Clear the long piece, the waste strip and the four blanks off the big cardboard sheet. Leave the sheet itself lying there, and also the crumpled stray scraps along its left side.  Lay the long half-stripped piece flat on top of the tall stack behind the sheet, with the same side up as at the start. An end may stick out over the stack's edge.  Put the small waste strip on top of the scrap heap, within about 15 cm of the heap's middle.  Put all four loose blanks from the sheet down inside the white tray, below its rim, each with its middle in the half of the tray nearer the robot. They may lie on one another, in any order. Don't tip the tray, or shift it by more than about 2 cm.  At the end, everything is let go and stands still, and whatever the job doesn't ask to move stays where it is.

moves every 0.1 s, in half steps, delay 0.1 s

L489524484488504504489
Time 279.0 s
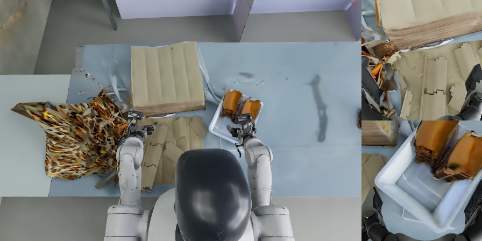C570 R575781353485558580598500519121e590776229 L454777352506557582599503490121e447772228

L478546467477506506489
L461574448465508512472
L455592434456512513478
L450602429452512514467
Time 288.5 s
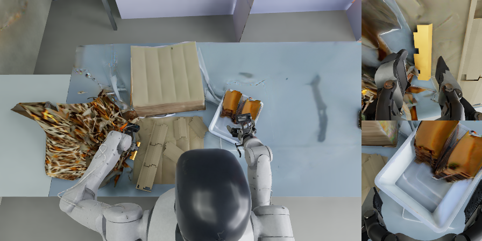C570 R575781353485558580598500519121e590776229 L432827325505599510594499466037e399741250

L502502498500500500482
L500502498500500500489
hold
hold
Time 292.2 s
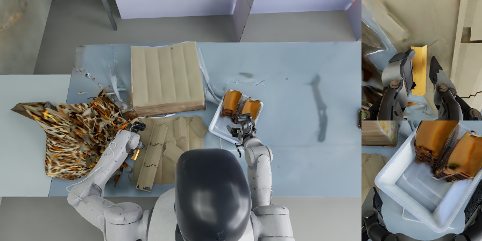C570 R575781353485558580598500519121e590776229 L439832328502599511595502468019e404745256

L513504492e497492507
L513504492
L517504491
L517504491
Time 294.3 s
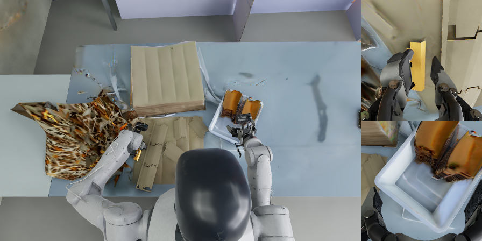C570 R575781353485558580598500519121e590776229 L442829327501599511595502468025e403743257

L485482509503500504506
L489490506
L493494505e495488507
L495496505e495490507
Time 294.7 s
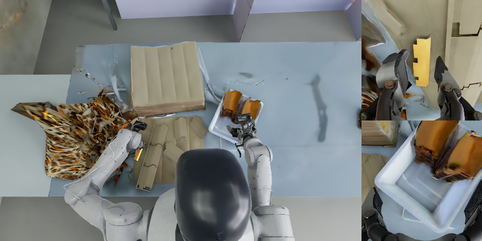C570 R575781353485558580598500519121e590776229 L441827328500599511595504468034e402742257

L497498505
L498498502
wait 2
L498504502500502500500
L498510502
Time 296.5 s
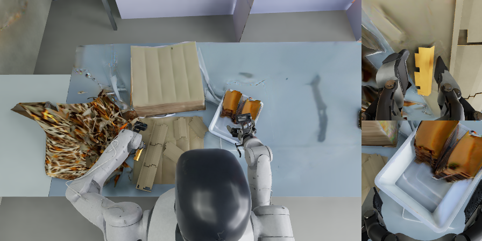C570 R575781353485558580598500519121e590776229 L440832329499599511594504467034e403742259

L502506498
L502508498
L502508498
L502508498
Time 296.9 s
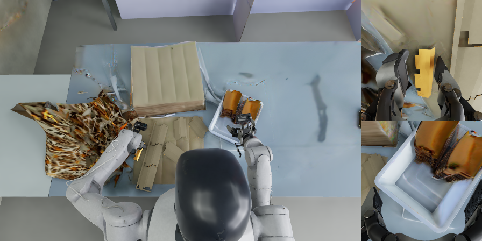C570 R575781353485558580598500519121e590776229 L440833329499599511594505467034e403742259

L502508498
L500500500
hold
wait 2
L500502500500500500483
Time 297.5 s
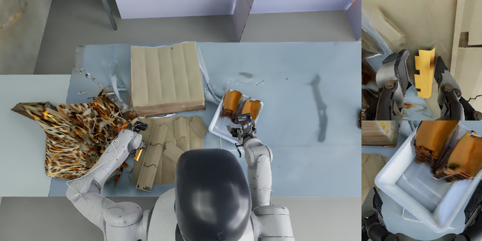C570 R575781353485558580598500519121e590776229 L440833329499599511594504467034e403742259

L500502500500500500483
L500502500500500500489
L500502500500500500492
L500500498500500500492
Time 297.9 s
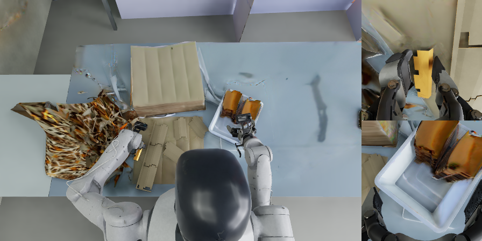C570 R575781353485558580598500519121e590776229 L440833329499599511594504467026e403742259

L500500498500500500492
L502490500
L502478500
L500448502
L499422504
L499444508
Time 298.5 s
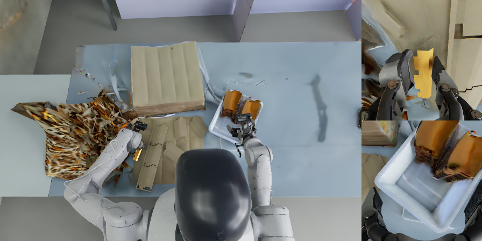C570 R575781353485558580598500519121e590776229 L440827328499599510594504466025e402740259

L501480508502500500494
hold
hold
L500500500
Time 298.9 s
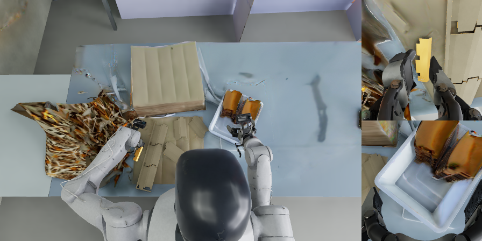C570 R575781353485558580598500519121e590776229 L440822329499599511594505466018e400738259

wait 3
L499500496498514502500
L499500494498530502500
L494500491499546504500
L492500489497556507500
L494500487497560507510
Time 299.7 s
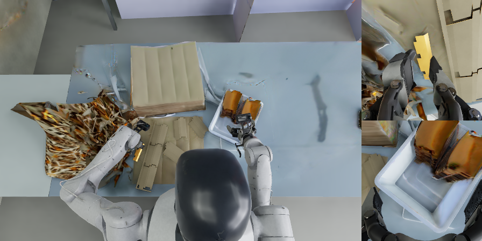C570 R575781353485558580598500519121e590776229 L440823327500600509582505443018e399736259

L494502487497562507510
L494504487497562509525
L496504488499560506520
L498504488497560507531
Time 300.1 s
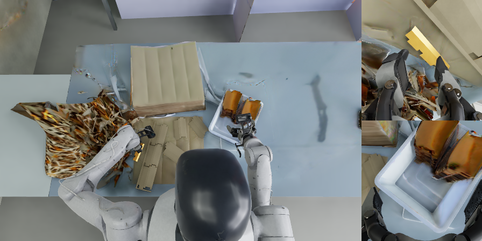C570 R575781353485558580598500519121e590776229 L438823325499600507547507412039e399734261

L494506489497560507521
L498506490497560507531
L496508488497560507521
L499510492497562505531
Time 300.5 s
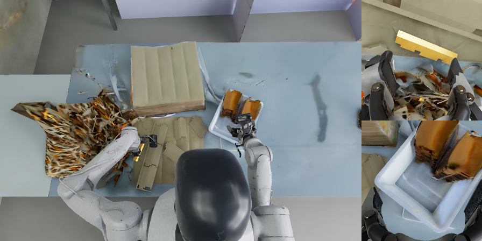C570 R575781353485558580598500519121e590776229 L437824323498600505503505400077e398732262

L496512490497562507521e495460529
L497516492499540504530e495456531
L487514492499522506520
L493510495499510504511
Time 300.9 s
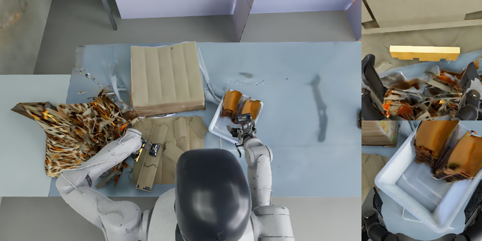C570 R575781353485558580598500519121e590776229 L437827322497600505467504406114e398728266

L497504496
hold
hold
hold
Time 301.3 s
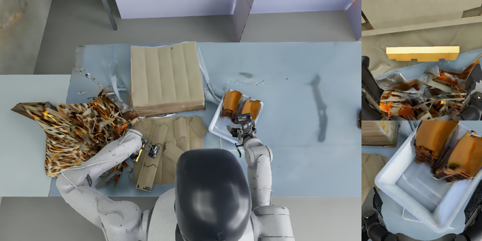C570 R575781353485558580598500519121e590776229 L436828321496600504465503406120e398728266

L500506500
L500512500500498498500
L502514498
L500510498e501482516
L502510498e501478520
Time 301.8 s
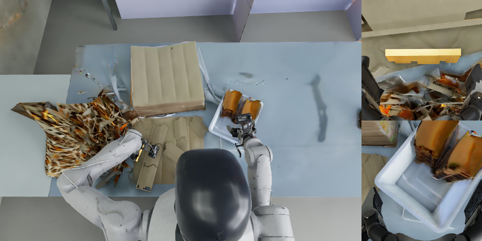C570 R575781353485558580598500519121e590776229 L436830321497600504466503406120e398728266

L498510502
L500514500500500498500
L502508500
L498510498e503486516
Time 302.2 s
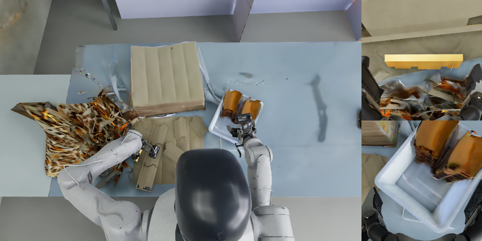C570 R575781353485558580598500519121e590776229 L437832321498600504465503406120e399726269

L500514498e505484519
L498512500
L500508502
L500506502
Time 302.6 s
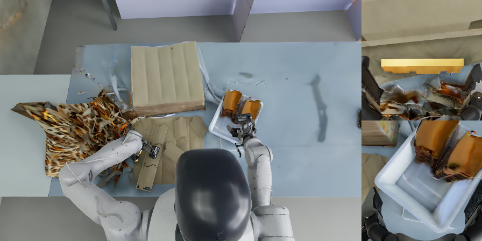C570 R575781353485558580598500519121e590776229 L437834321498600504466503406120e400724272

L500506500e504488513
L500508498e505484517
L498506500
L500504500
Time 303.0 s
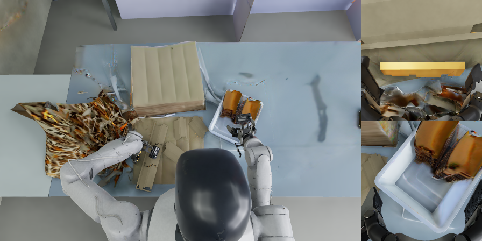C570 R575781353485558580598500519121e590776229 L437836321498600504466503406120e400723273

L502504500
L502506500
L500500500
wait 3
L500498498500500500484
L500496498500500500484
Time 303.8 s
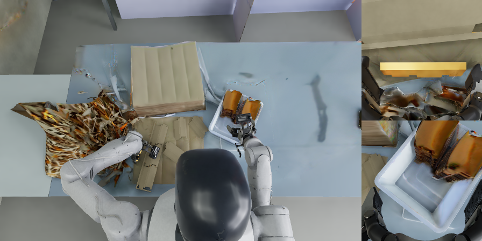C570 R575781353485558580598500519121e590776229 L437836321498600504466503406118e401722274

L499498496500500500489
L499500496
hold
hold
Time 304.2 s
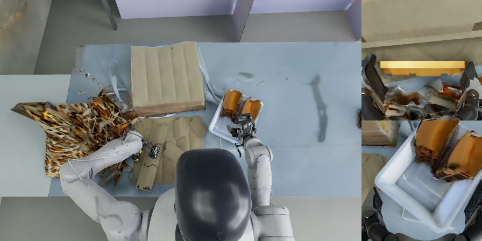C570 R575781353485558580598500519121e590776229 L437835321498600505465504406107e400722273

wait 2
L500500498
L500498498
L500486498
L500474500
L501458506e493466505
L502446510e491458506
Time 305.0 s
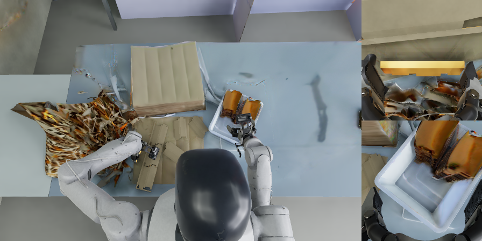C570 R575781353485558580598500519121e590776229 L437832320498600503466502406107e399720273

L498464511
L499486508
hold
L501496504
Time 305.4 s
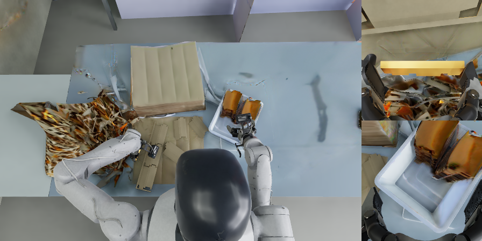C570 R575781353485558580598500519121e590776229 L436827321498600504466503406107e398716273

L501496504
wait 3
L494472503500490500500
L490446504500482498500
L486410512505464495500
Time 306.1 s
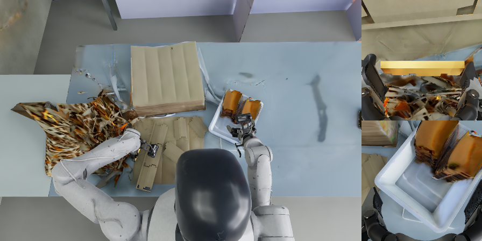C570 R575781353485558580598500519121e590776229 L436823320498600503470502405107e397714271

L482390513507446493500
L471382521507440493500
L461386523507442493500
L440400530507442493500
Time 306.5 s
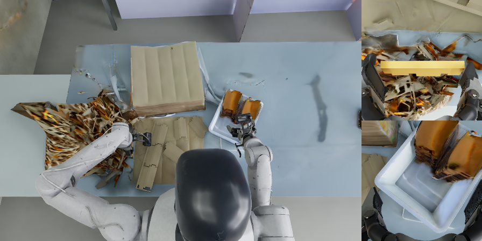C570 R575781353485558580598500519121e590776229 L431802322500600505509505401107e391706263

L423414535507440493500
L403440540507438495500
L393460542507440495500
L385480541505440493500
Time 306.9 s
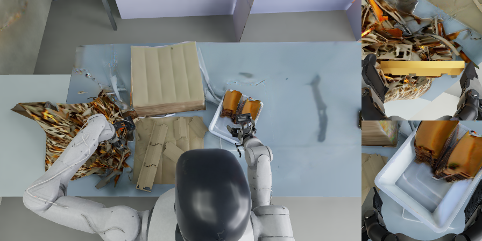C570 R575781353485558580598500519121e590776229 L416787328502599510550507414107e388701254

L383488543505438493500
L383492543505438493500
L385492541505440493500
L387496541503440493500
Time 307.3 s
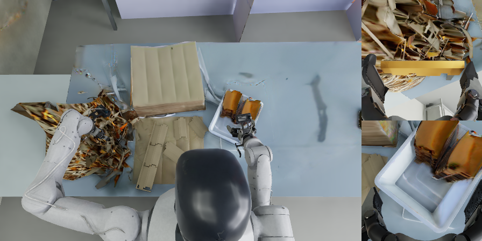C570 R575781353485558580598500519121e590776229 L393785336502599514583506444107e387701254

L387500541503440493500
L401520537504456497500
L412538531502470500500e523534551
L442552518500486498500e524540549
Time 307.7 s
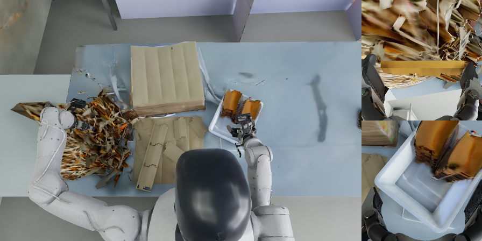C570 R575781353485558580598500519121e590776229 L372786344500598518597504477107e390703261

L463558510
L479548506
L488538502
L494522499498500502514
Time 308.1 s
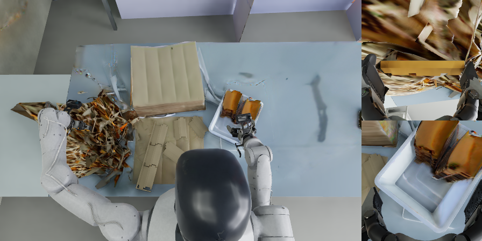C570 R575781353485558580598500519121e590776229 L365795346501598518598503481107e394709269

L497510496498500502514
L498502500498500500510
hold
hold
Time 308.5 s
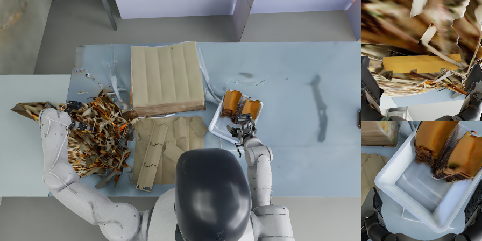C570 R575781353485558580598500519121e590776229 L364797346500599517598503481120e395710270

hold
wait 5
L511476492
L524450484
L542440473
